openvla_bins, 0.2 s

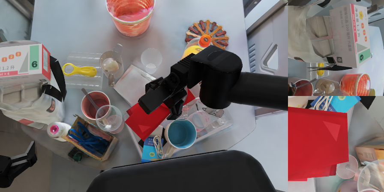R 47 31 806, -29 45 85, -64 -75 18, 95. L -326 105 634, 9 -63 77, 99 11 -3, 107. Camera 898, 0 -23 -97

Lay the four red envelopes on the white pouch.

124 121 130 128 130 135 203 128 128 128 128 128 128 255
